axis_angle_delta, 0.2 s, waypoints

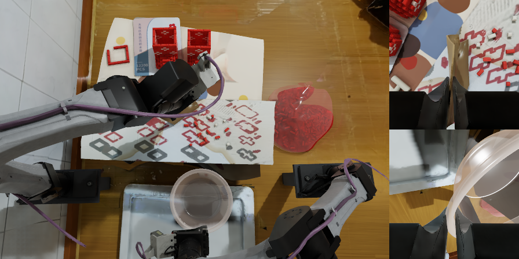R -145 -9 -30, 28 -1 -96, 96 0 28, 8. L 217 43 119, 41 -43 -80, -83 -54 -14, 4. Camera 15 12 724, 19 0 -98, -2 -100 0

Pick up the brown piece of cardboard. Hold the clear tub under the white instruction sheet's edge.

right position: 3.6 -0.4 -0.4; rotation: -0.26 -0.96 -0.07 2.7; gripper: 0.0
left position: -0.4 0.3 0.0; rotation: -0.43 0.35 -0.83 0.2; gripper: 0.0
